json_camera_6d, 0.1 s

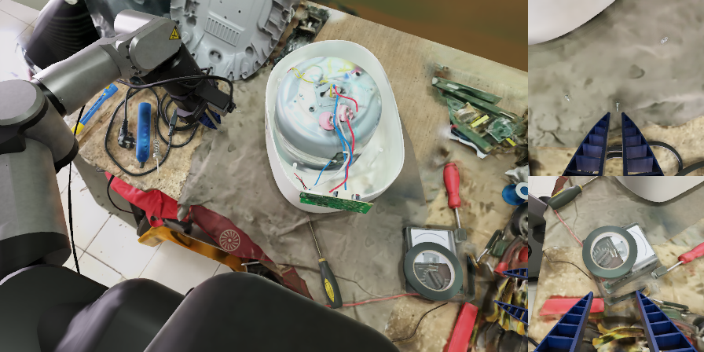R 454 212 600, -51 1 86, 48 -83 29, 54. L -127 -137 823, 31 46 83, -48 83 -28, 14. Camera 769, 0 -33 -95
{"right": {"position": [0.454, 0.212, 0.600], "rotation": [-0.719, -0.557, -0.417, 0.475, -0.831, 0.290], "gripper": 0.054}, "left": {"position": [-0.127, -0.137, 0.823], "rotation": [0.820, 0.315, -0.477, -0.482, 0.829, -0.282], "gripper": 0.014}}

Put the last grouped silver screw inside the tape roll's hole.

{"right": {"position": [0.454, 0.212, 0.600], "rotation": [-0.719, -0.556, -0.417, 0.475, -0.831, 0.290], "gripper": 0.055}, "left": {"position": [-0.123, -0.132, 0.827], "rotation": [0.821, 0.317, -0.475, -0.484, 0.828, -0.283], "gripper": 0.015}}
